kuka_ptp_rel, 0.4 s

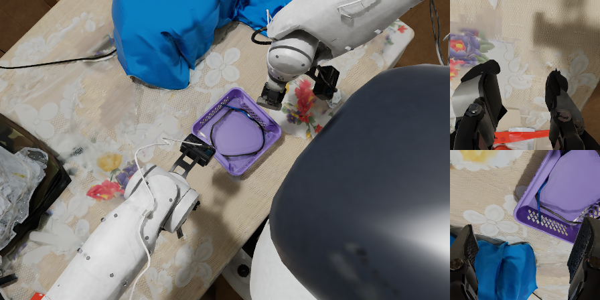R joints -111 69 101 -129 -122 -13 -31, 290 -229 196, -1 0 -100, -39 92 0, 89. L joints -19 -52 22 -123 3 0 -67, 295 101 187, 4 -6 -100, -99 -13 -3, 40. Camera 204 54 962, 10 -12 -99, -76 -65 0

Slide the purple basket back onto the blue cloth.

R: GRIP(89.8)
L: PTP_REL {A1 -1.16, A2 -0.18, A3 1.01, A4 -0.03, A5 -0.60, A6 0.06, A7 0.90}
L: GRIP(40.1)
